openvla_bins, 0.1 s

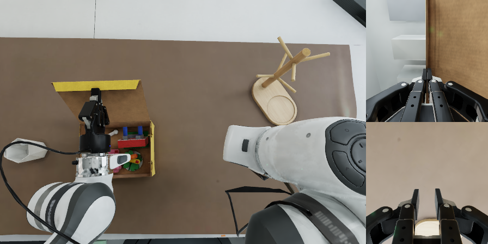R 155 82 507, -3 16 99, -54 -83 12, 24. L -237 -79 507, -5 -99 12, -2 12 99, 4. Camera 751, 2 -15 -99

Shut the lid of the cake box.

128 128 128 128 128 128 71 128 128 128 128 128 128 55
